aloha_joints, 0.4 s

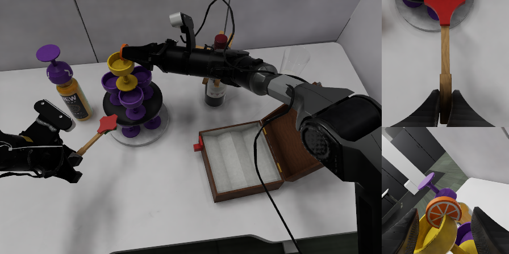R joints 24 131 -96 -71 -49 99, 483 75 243, 34 94 -5, 69 -28 -67, 47. L joints -9 78 -45 -20 39 48, 292 217 149, 32 -25 -91, -66 -75 -2, 11. Camera 17 1 694, 51 -5 -86, -10 -99 0
[-0.162, 1.359, -0.790, -0.341, 0.685, 0.836, 0.11, 0.419, 2.286, -1.682, -1.244, -0.863, 1.730, 0.48]

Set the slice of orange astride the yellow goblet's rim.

[-0.483, 1.352, -0.826, -0.071, 0.692, 0.340, 0.09, 0.398, 2.156, -1.525, -1.209, -0.843, 1.698, 0.49]
